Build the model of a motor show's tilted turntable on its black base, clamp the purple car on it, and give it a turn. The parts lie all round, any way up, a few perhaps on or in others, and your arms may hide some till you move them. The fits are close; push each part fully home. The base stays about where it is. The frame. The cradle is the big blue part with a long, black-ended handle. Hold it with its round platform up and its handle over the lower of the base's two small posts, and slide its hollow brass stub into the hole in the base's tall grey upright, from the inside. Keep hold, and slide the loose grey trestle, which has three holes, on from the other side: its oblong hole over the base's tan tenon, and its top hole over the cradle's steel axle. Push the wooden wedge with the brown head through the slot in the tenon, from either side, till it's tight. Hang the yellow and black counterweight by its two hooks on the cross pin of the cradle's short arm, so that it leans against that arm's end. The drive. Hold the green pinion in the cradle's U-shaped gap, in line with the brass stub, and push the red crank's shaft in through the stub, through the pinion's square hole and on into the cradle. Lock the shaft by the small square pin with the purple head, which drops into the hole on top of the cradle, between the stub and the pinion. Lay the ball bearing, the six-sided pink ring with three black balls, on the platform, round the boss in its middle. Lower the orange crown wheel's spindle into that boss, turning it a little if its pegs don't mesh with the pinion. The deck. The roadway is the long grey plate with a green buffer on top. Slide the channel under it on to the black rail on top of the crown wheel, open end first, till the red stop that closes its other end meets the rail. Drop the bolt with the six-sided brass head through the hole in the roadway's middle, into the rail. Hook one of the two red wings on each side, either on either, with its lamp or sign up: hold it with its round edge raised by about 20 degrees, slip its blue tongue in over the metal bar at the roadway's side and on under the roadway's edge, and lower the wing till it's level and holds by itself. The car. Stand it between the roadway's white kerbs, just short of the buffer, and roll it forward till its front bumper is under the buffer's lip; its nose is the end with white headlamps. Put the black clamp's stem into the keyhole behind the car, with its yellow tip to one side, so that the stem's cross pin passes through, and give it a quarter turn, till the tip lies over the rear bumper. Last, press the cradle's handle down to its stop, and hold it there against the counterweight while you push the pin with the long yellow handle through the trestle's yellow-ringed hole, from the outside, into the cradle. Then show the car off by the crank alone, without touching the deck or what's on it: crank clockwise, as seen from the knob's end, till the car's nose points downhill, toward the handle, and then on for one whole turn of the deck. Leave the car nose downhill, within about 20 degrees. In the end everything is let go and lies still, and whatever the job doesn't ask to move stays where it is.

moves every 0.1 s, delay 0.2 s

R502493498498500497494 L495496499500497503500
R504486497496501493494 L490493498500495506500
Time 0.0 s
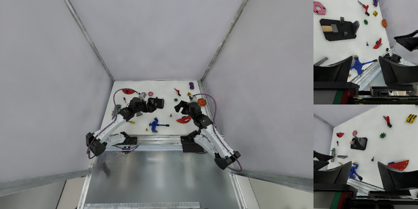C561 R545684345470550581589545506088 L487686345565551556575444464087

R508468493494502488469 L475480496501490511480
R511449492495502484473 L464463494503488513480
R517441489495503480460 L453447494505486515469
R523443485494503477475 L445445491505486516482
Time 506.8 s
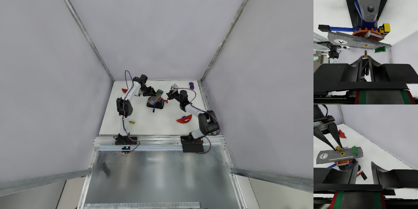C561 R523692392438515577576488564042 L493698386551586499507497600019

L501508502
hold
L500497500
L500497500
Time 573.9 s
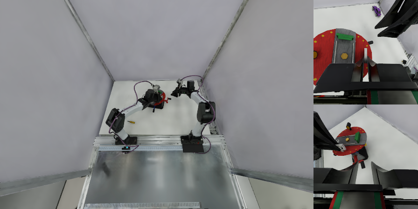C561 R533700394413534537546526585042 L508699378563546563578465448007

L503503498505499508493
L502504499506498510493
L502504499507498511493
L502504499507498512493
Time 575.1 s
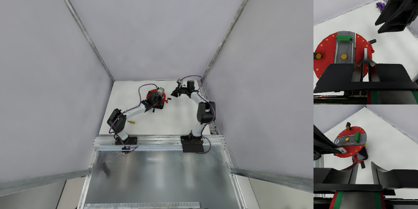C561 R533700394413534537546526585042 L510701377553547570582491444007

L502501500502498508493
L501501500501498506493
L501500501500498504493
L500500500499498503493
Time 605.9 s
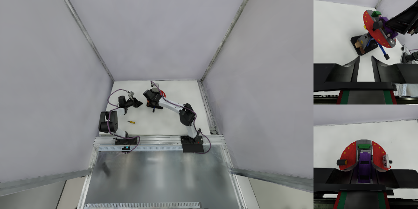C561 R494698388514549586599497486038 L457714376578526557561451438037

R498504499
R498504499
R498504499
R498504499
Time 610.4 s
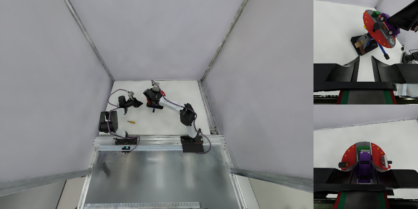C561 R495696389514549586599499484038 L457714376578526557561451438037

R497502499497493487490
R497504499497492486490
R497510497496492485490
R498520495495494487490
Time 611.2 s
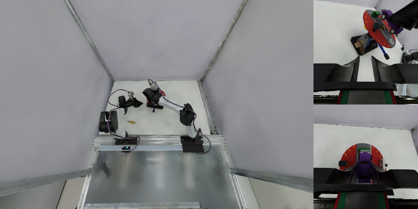C561 R494694389513547587599486493038 L457714376578526557561451438037

R499516497497499496490
R499516497497499496490
R499516497497499496490
R500515497497499496490
R500512497497499497490
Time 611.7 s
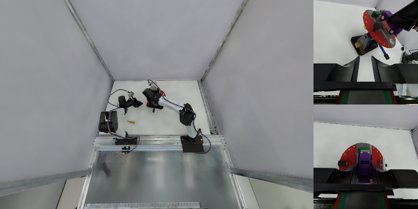C561 R494694389513547587599485493038 L457714376578526557561451438037

R501507497
R502505497
R502504498
R502504498
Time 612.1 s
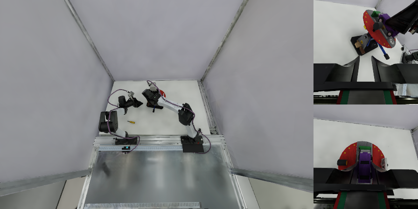C561 R493696389513548587598483494038 L457714376578526557561451438037

R502504498
R501504498
R501503499
hold
hold
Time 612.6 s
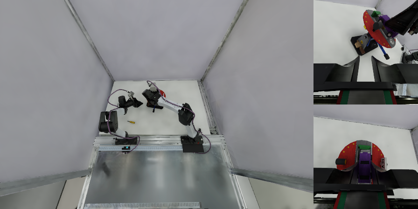C561 R494697388514549586598481494038 L457714376578526557561451438037

hold
hold
hold
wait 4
R499498500
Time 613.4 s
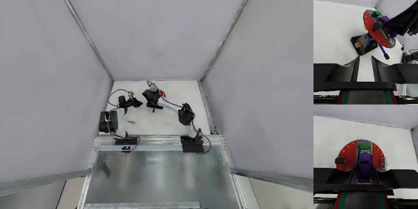C561 R494698388514550586598481495038 L457714376578526557561451438037

R499499500
R498499500
R498499500
R497499500
R496499500
R495499500501501500490
R494499500
R493499501
R494498501501502501490
R494498500501502502490
R496499500501502504490
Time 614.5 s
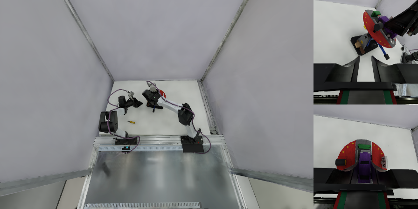C561 R493698388514550586598481495038 L457714376578526557561451438037

R497499500501502506490
R498500500502502508490
R499500500502501509490
R499500499501501511490
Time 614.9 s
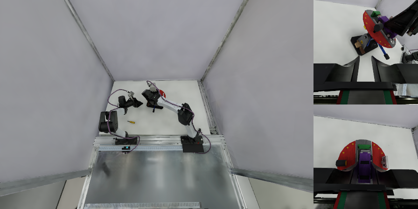C561 R493698389514550586598482494038 L457714376578526557561451438037

R500501498500500511490
R499501498500499511490
R500501498500499511490
R500501499499499510490
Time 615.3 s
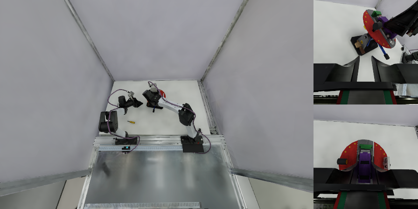C561 R493699388511548587599489493038 L457714376578526557561451438037

R500501499499500508490
R499501499499500506490
R499501499499500504490
R499501498499499503490
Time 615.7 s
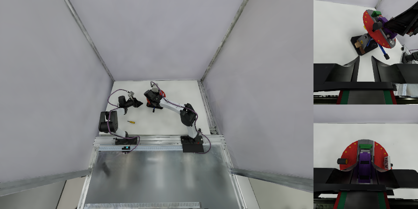C561 R493699388508549587600496493038 L457714376578526557561451438037

R499501498499499503490
R499500498499499503490
hold
hold
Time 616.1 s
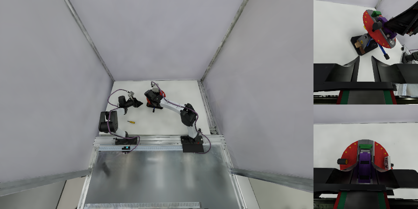C561 R493699388507549587600497493038 L457714376578526557561451438037

hold
hold
hold
R500500502
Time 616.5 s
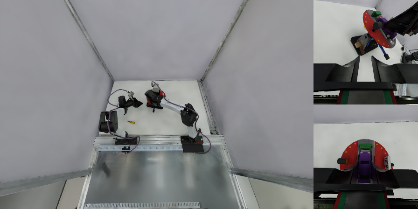C561 R493699388506549587600498493038 L457714376578526557561451438037

R501499504500500500490
R501499505
R500499506
R500499508501501499490
R500499508
R500499509
R500499511
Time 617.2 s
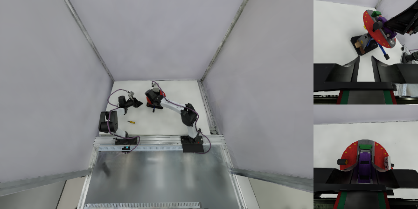C561 R494699389506550587600499493038 L457714376578526557561451438037

R500499511
R500499510
R500499509
R500499509502501497490
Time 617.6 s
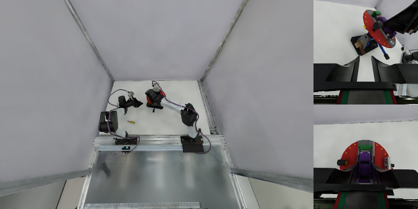C561 R494699389506550586600500494038 L457714376578526557561451438037

R499499509502501497490
R499499508502501497490
R500499508
R500499505
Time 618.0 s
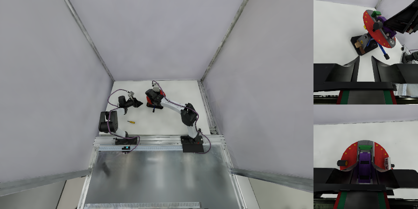C561 R494699390506550586600500493038 L457714376578526557561451438037

R500499502
hold
hold
hold
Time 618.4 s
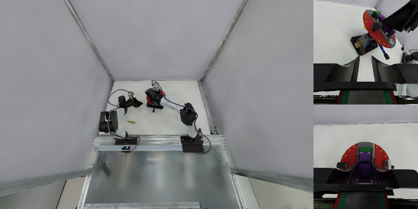C561 R494699391507549587600499493038 L457714376578526557561451438037

hold
R501499501501501500531
R501499501500501500531
R501499501500501500529
R501498500
R501496499
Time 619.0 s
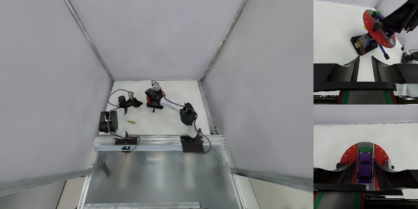C561 R494700392507549587600498493066 L457714376578526557561451438037

R501496499
R501496499
R500494493
R500492488500499501500
R500488482
R500483478
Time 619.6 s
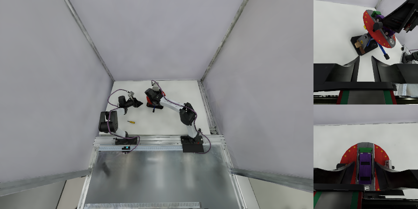C561 R494700392508549587600498492067 L457714376578526557561451438037

R502472477
R504463481
R510459484499502500500
R514457485498503499500
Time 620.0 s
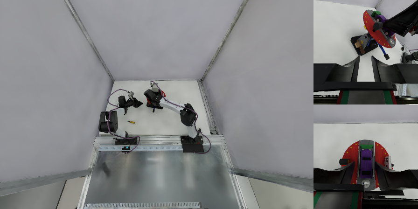C561 R492697388507550587600497494067 L457714376578526557561451438037

R526464477494503495500
R536472469491504492500
R537481469490504491500
R541487467488504490495
